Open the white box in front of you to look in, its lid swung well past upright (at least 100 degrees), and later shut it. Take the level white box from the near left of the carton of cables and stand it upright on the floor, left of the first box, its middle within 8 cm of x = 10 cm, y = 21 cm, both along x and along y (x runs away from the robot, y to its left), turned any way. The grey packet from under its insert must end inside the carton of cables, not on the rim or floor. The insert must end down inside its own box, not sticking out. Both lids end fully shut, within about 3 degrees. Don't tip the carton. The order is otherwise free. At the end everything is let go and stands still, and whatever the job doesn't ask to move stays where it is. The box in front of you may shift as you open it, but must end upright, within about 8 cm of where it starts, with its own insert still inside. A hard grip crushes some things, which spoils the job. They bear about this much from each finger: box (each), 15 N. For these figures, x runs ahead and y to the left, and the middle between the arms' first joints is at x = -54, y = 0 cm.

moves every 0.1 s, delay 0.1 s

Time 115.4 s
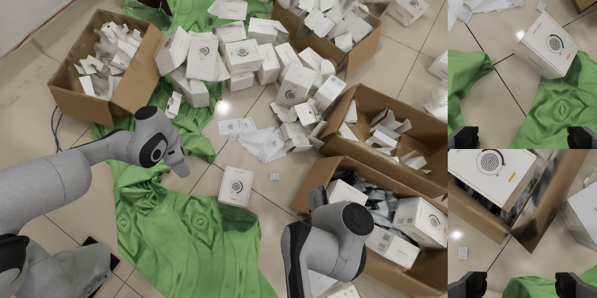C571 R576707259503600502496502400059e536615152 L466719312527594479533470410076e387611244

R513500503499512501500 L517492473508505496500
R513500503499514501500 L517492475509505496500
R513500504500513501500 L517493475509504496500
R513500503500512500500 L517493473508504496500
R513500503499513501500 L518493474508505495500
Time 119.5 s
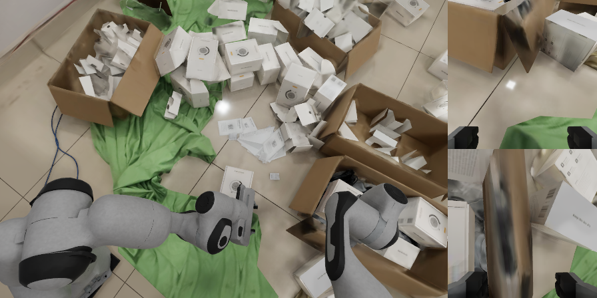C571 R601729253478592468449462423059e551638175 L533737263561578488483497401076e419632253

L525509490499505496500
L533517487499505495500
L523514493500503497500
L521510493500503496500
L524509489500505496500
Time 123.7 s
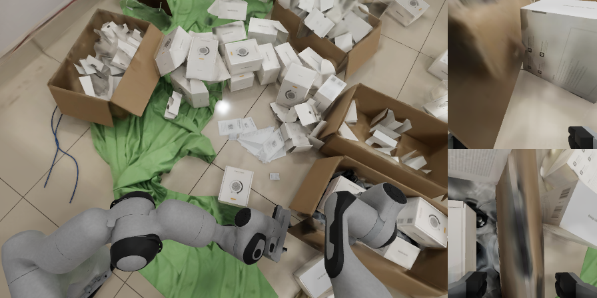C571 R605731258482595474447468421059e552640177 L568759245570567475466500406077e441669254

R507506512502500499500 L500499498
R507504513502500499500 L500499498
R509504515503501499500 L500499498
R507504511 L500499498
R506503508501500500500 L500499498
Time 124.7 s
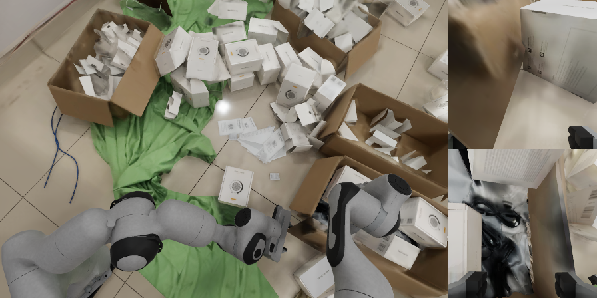C571 R611731267486597479446475420059e555648181 L568759245570567475466500406078e441669254

R503503504
R501503502
hold
R499502501
R500500500
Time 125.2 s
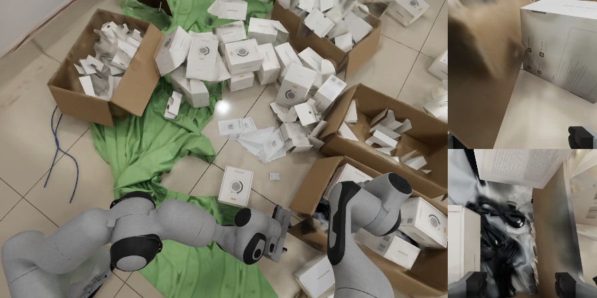C571 R612732268486597480446475420059e556648181 L568759245569567475466500406078e441669254

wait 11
R500504500504500497500
R500506500507500494500
R498511499512499492500
R497512498513499491500
R498509497509499494500
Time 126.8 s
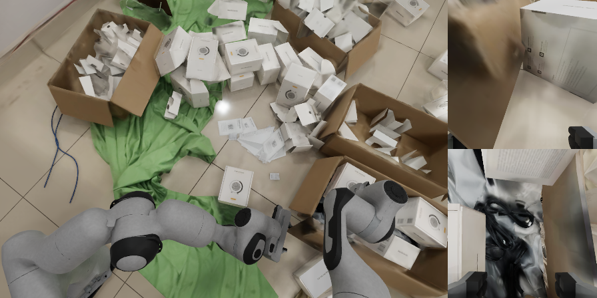C571 R612735269496600494445493417059e553643179 L568759245569567475466500406078e441669254

R498508498507499495500
R500505501508500494500
R499506499509500493500
R498506497505500496500
R499504499505499497500
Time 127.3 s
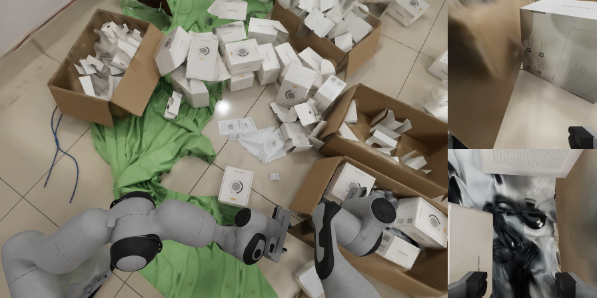C571 R612739268505600506445508417059e549637176 L568759245569567475466500406078e441669254

R502503502506499497500
R500504500504500498500
R499502500
hold
hold
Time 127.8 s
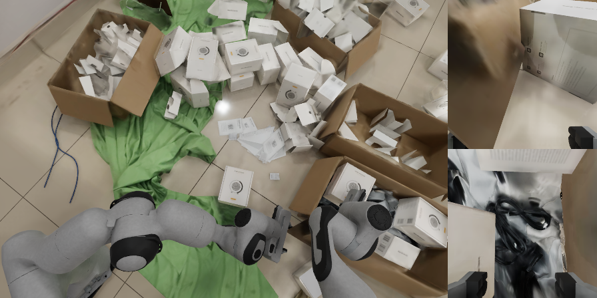C571 R613739269508599511446513417059e549637175 L568759245569567475466500406078e441669254

hold
R499500501
R500500502
R502500503
R503500504
R500500500
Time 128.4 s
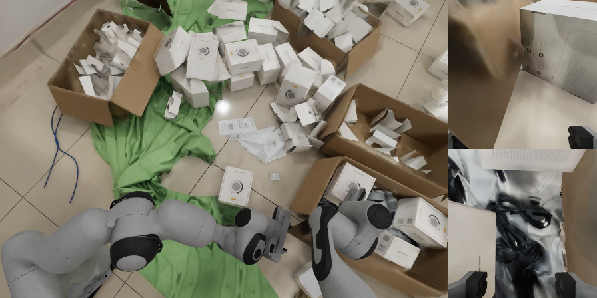C571 R612739269507599511446513417059e549637175 L568759245569567475466500406078e441669254

hold
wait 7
R501500501
R501500502
R501500503
R502500503
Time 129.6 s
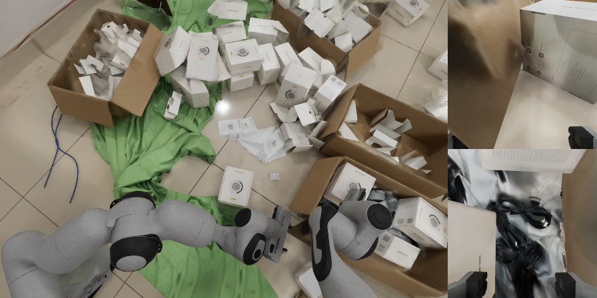C571 R612739269508599511446513417059e549637175 L568759245569567475466500406078e441669254

R502501503
R502501504
R500500500
hold
hold
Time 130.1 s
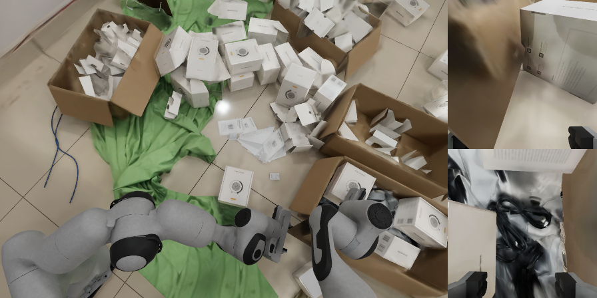C571 R612739269507599511446513417059e549637175 L568759245569567475466500406078e441669254

hold
hold
R502496503502499499500
R504493505503498498500
R505490506504498498500
R504490505504499498500
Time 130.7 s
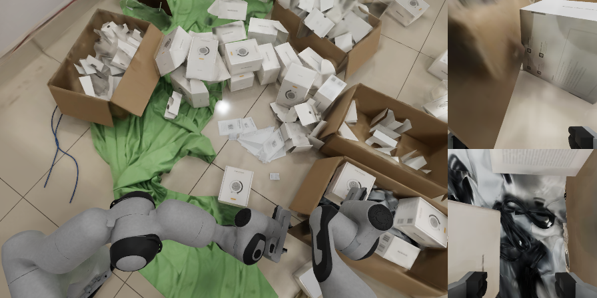C571 R613736270509599514448517416059e548636174 L568759245569567475466500406078e441669254

R503490504506499497500
R502490503507500496500
R502491502507500496500
R502490503507500496500
R502491503508500496500
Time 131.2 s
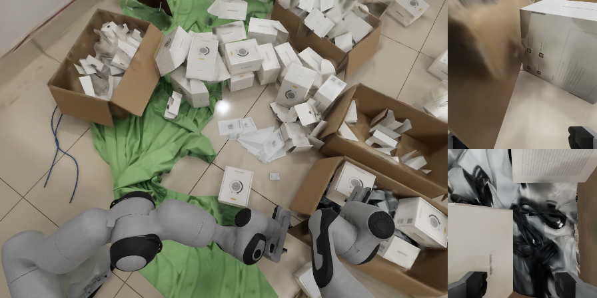C571 R614731272516596525450530419059e548633172 L568759245569567475466500406078e441669254

R502491504508500495500
R502496502504500497500
hold
hold
hold
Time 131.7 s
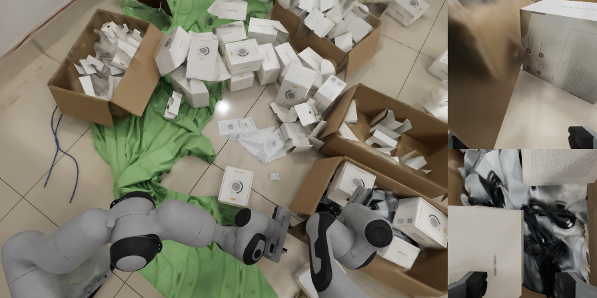C571 R615729273520593531451537421059e547631171 L568759245569567475466500406078e441669254

hold
R501501502
R502502503
R502502503
R502500503
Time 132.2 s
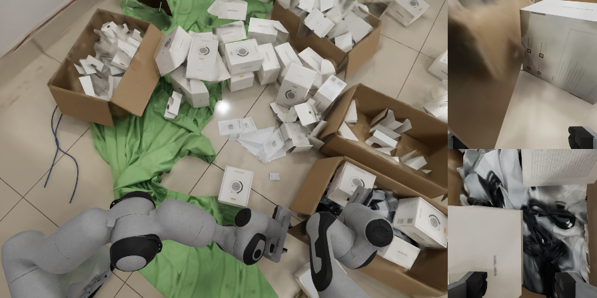C571 R615729273519593531451536421059e547632171 L568758245569567475466500406078e441669254

R502499503
R501500503
R501500503
R501500503
R501500503
R501500503
R502498504503500499500
R503497505505500497500
R503495506507499496500
R502495505508500495500
R502495506509500495500
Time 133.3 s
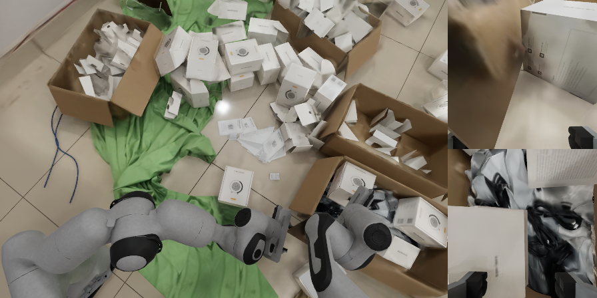C571 R616727274524589538453545424059e547631171 L568758245570567475466500406078e441669254

R503495506509500494500
R503496505509500495507
R503496506510500494507
R503498506510499494510
R504498507510500494507
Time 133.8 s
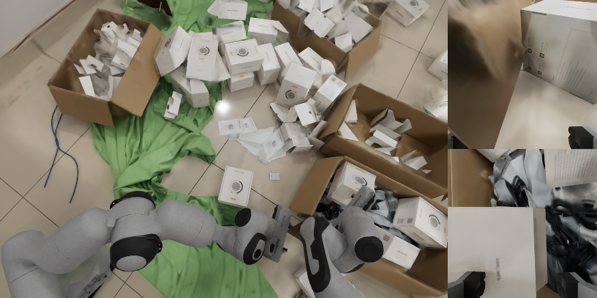C571 R617724277533579552459562433064e549632171 L568758245570567475466500406078e441669254

R504498507510500494508
R504498508510500494506
R504500508509499495508
R504500507509499495506
R504497508509500495508
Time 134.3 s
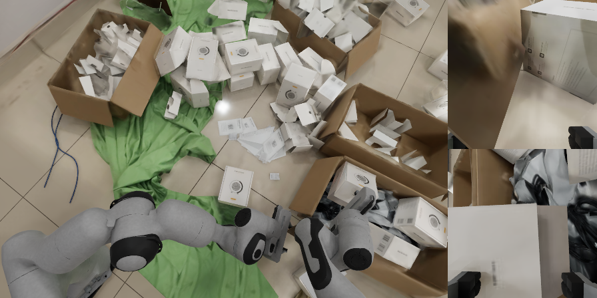C571 R619722280540565565466576445072e554635172 L568758245570567475466500406078e441669254

R504497508509500495506
R505496508508500495505
R505496509508500495500
R503499506505500498500
R502501502
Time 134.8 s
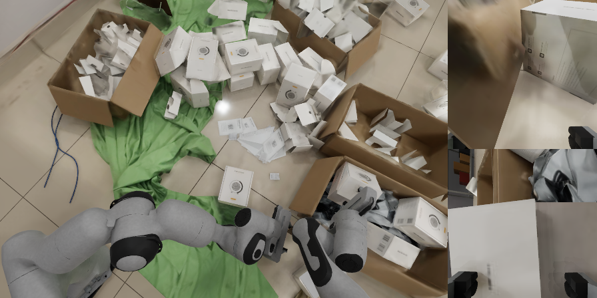C571 R621720284546551573473586456075e559639173 L568758245570567475466500406078e441669254

R501502501
R501503500
R501503500
R501503500
R501503500
R501503500
R504496503
R507490506
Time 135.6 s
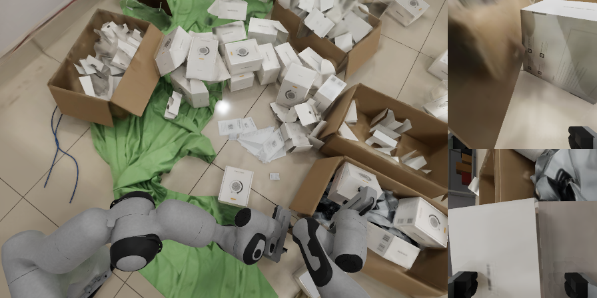C571 R621719284545552573473586456076e559639173 L568758245570567475466500406078e441668254

R509485508 L497495504
R510485507498500501500 L494490509
R507488506 L484480513
R505487506 L475477514
R504489504499500500500 L472479512
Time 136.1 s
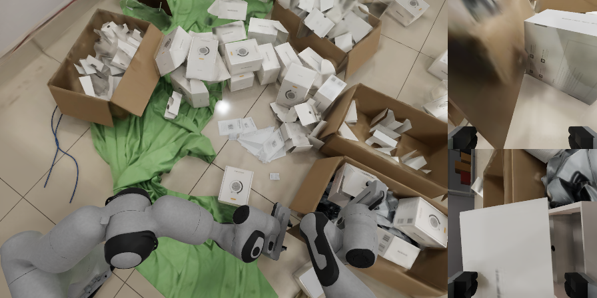C571 R625711288544553572472585455076e558638172 L564752248570567475466500406078e437662258

R504488505498500501500 L472480512
R503485506497500502500 L473479512
R503482507497500502500 L471478513500499501500
R504484507497500502500 L470478514500499502500
R505485508497500502500 L470480514501499503500
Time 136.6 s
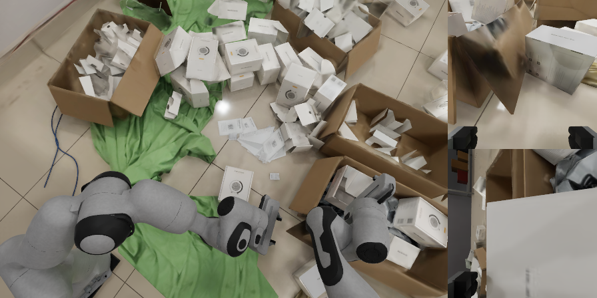C571 R627704291543557570470582451076e555636172 L551740254569568475467500406078e426648265

R506485509496500502500 L470480514501499503500
R505485510497501502500 L470480514
R505486510 L470480514500499503500
R506488510499500501500 L470481515501499503500
R509489512 L471479514501499503500
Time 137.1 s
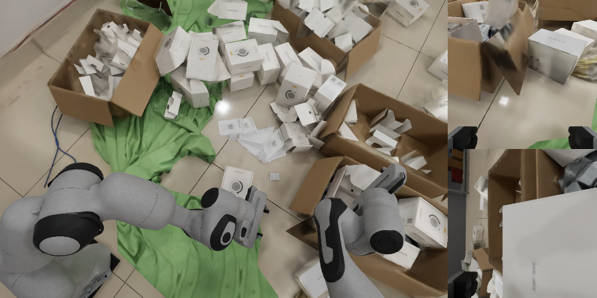C571 R630696295542561567468579448076e552637174 L537729261567571478468500405078e414635264

R510488514 L471480513500499503500
R508490515501500499500 L472484514500500503500
R509490517 L476485512
R512489519502501499500 L480487509500499502500
R509491514 L487494506
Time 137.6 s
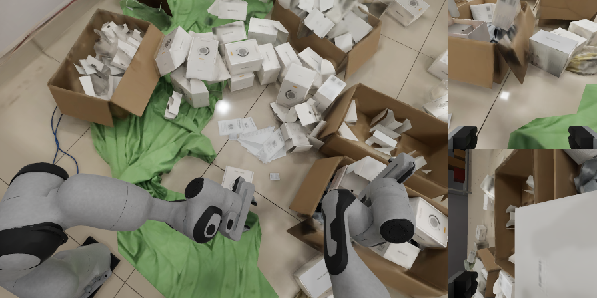C571 R635690303542560568469580449076e554641177 L525720266564574479469500405078e403624260

R508494512502500499500 L494498503
R506495511502500499500 L499502502
R508493513502500498500 L499502503
R507496509 L499501503
R505497507502500499500 L499501503
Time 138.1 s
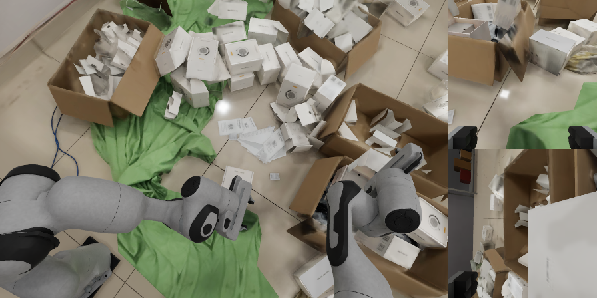C571 R638687309544557570471582451076e556648180 L524720266564574479469500405078e401622259

R505497506 L499501502
R505498507
R505499507502500499500
R504498507
R504498506
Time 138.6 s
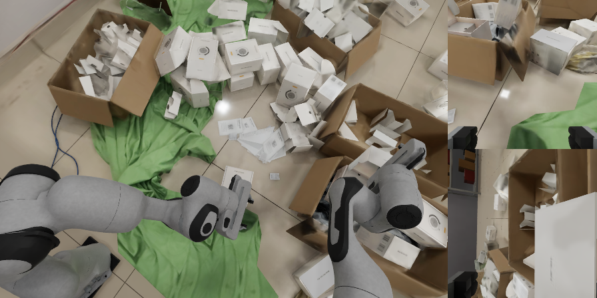C571 R640686312544554571472584454076e557652182 L524720267564574479469499405078e401622259

R503499504
R502499501
hold
hold
R493496488 L488497505
R486492476 L476494511
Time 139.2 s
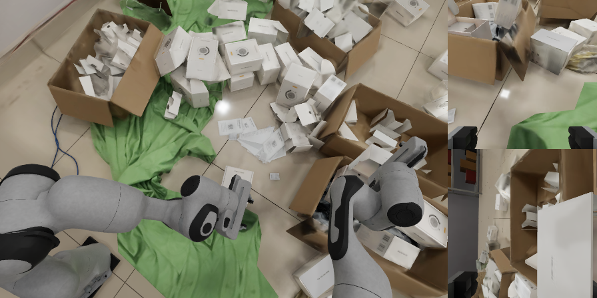C571 R641685312544554571472584454076e557650181 L523720267564574479469500405078e399621258

R479495467499500501464 L466491515501500501500
R478502466497500502464 L467491512
R481508467496500503478 L469491510500500501500
R488505480497500502500 L481495506
R488508482496500502510 L481494507
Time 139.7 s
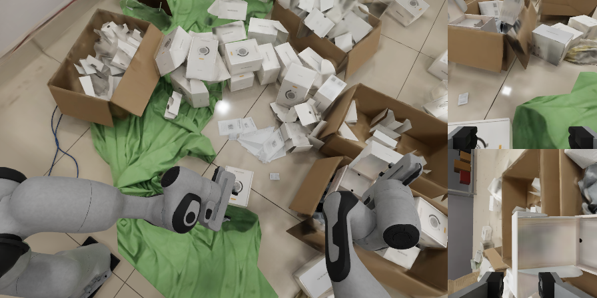C571 R631685297543559569469581450041e551635173 L507716275563576481470500405078e389615253

R487517481494500504500 L478492507500500501500
R483524472492500505500 L467491513
R488511481495500503500 L478494508
R490511483493501502500 L481494506
R488518482490502503500 L475493509
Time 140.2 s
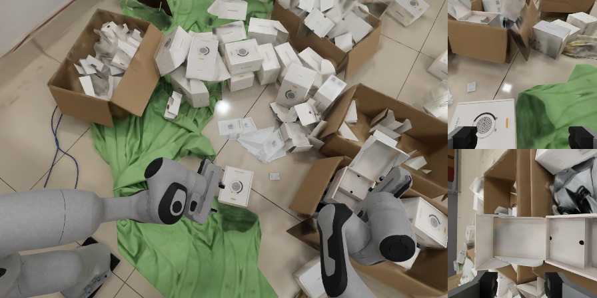C571 R626692288539568562465573441040e546628168 L497713279562576481470500405078e386610238

R484523475489502504500 L465491514500500501500
R487516480489502502486 L468490511
R492514486488503500486 L472490510e504502460
R493513491488505499500 L468492514499500500500
R493513494488505498506 L467492515
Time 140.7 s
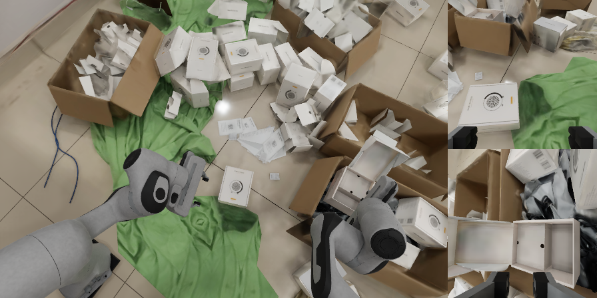C571 R620702279539581544460558429025e539626168 L479709287561577481471500404078e390609214

R497512495488504497500 L469489511
R498510496488504497500 L471490510501500501500
R497510496488504497500 L468491512e491499492
R497510496488505497500 L468490513e489498497
R497510497488505497500 L469490512
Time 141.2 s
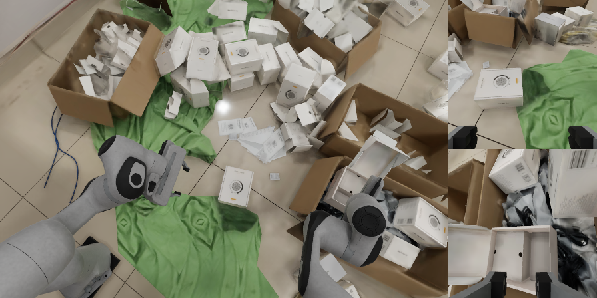C571 R618708276546586523457544421025e533630172 L463705294559578482471500404078e389610207

R498510496488504498500 L469491513500500501500
R497510496488504498500 L469490512
R497510496488505497500 L469490512
R497510498488505497500 L469490512500501500500e489497502
R497511499488504497500 L469490513e487496505
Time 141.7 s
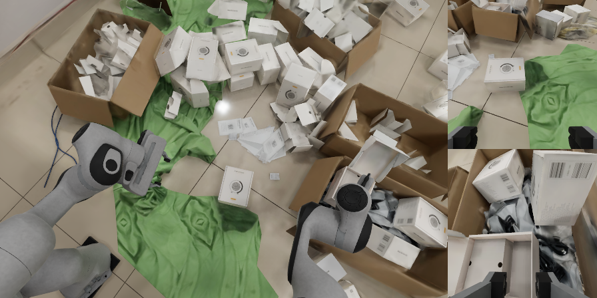C571 R616714274550586499452527417025e529636178 L446701301558579483472500404078e386610206

R499509498488504497500e490520515 L470490513500500501500
R500509499488503497500e490524517 L470491513
R498511503488502497500 L469490513
R500512504489502496500 L469489513500501500500e488497506
R504511505489502496500 L469490513e485496507
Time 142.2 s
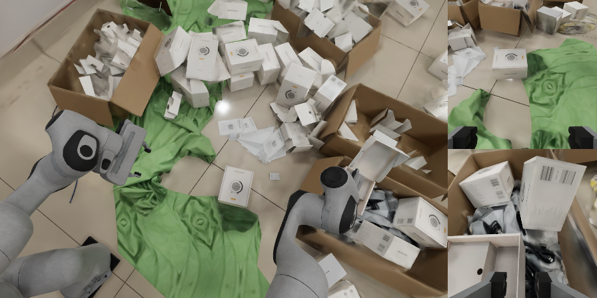C571 R615720274555581479449512415025e526648186 L429697309557580484472500404078e383608208

R505510506489502496500 L471490513500501501500
R504511508489501496500 L471491513
R504508507491501497500 L472490512
R502505505494501499500 L476492511500500500500e487497508
R502502503497500500500 L482494509e485497507
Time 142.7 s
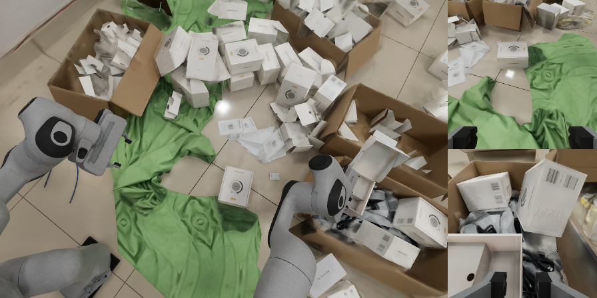C571 R617724276559572464447501415025e529660192 L414693315556581484472500404078e378607212

R502502502498500499500 L487494507
R501503501497500499500e499512504 L490495505
R500503502e499511504 L494496503
L495497502
L495497503e490499503
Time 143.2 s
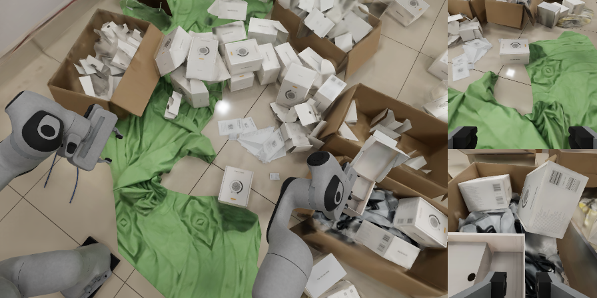C571 R617725277560570462448499415025e530664193 L409691318556582484473500404078e375607214

L493496503e488499503
L494497503
L495497503500500501500
L495496504
L496497503
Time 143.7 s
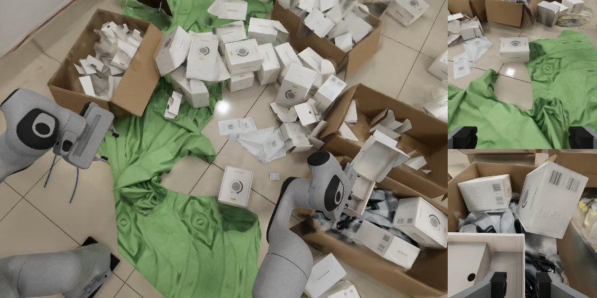C571 R617725277560571462448499415025e530664193 L405690319555582484473500404078e372606215

L499498501e493500501
Le493500500
L501498500
hold
hold
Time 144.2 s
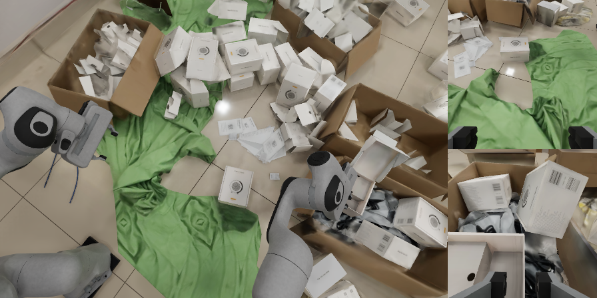C571 R617725277560571462448499415025e530664193 L405690320555582484472499404078e370606215

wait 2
R502508497500500500493
R504515496500500500493
R504515496
R502512499501500499506
R500509500
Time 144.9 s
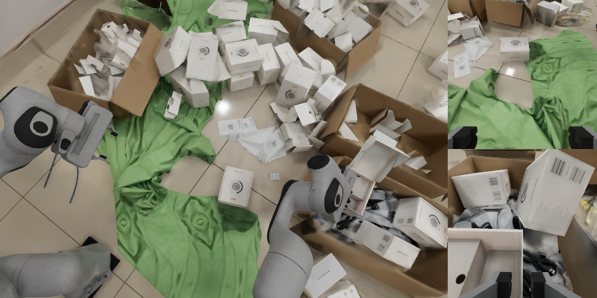C571 R619730275560571462447499415016e530665193 L405690319555582484472499404078e370606215

R500510500
R501509500
R501507500
R501507500
R500508501
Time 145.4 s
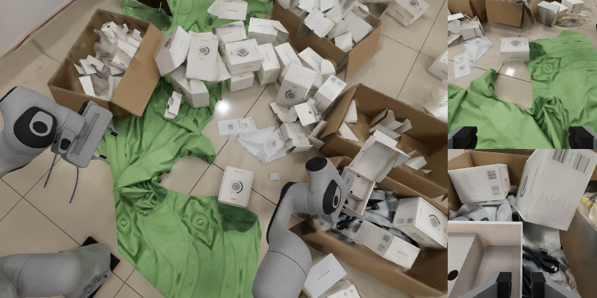C571 R619734275560571462447499415016e529667194 L405690319555582484472499404078e370606215

R500507501
R500503501e497508502
Re497506502
R500500501500500500491
R500500501500500500491
